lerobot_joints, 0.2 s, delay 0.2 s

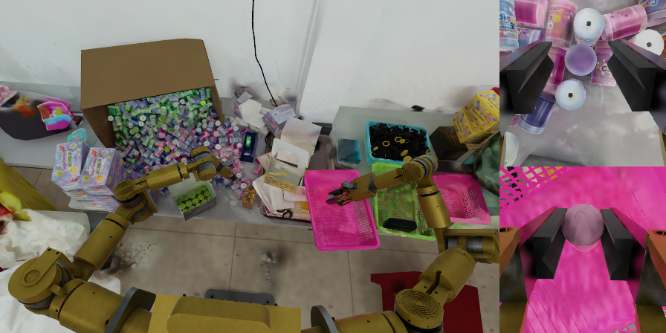R joints -44 28 68 -90 86 99 -38, 487 -358 166, 11 42 -90, 94 -33 -4, 25. L joints 13 88 -11 -52 -64 72 -24, 596 81 79, 28 -23 -93, -65 -76 -1, 43. Camera -6 -38 1243, 49 3 -87, 9 -100 2
{"right_j1.pos": -44.0, "right_j2.pos": 28.1, "right_j3.pos": 67.8, "right_j4.pos": -90.0, "right_j5.pos": 86.5, "right_j6.pos": 98.6, "right_j7.pos": -38.0, "right_grip.pos": 28, "left_j1.pos": 13.1, "left_j2.pos": 87.6, "left_j3.pos": -11.3, "left_j4.pos": -51.6, "left_j5.pos": -63.8, "left_j6.pos": 71.6, "left_j7.pos": -23.8, "left_grip.pos": 47}

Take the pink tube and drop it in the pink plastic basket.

{"right_j1.pos": -48.3, "right_j2.pos": 27.9, "right_j3.pos": 66.8, "right_j4.pos": -91.7, "right_j5.pos": 84.4, "right_j6.pos": 94.4, "right_j7.pos": -41.6, "right_grip.pos": 40, "left_j1.pos": 13.1, "left_j2.pos": 87.6, "left_j3.pos": -11.3, "left_j4.pos": -51.6, "left_j5.pos": -63.8, "left_j6.pos": 71.6, "left_j7.pos": -23.8, "left_grip.pos": 49}
